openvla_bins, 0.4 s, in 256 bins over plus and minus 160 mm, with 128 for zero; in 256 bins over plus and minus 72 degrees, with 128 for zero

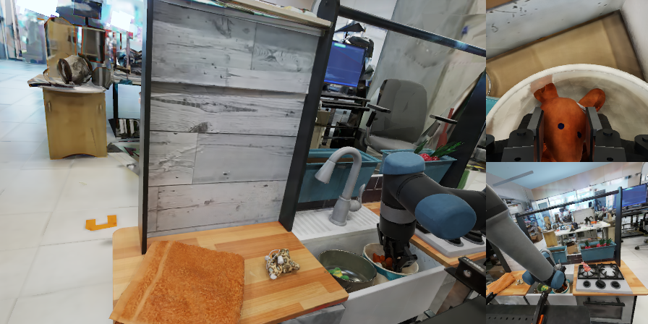R 387 259 698, 16 89 43, 8 42 -90, 26. Camera 490, 15 -92 -35

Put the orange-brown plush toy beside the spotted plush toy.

128 124 126 128 128 128 60
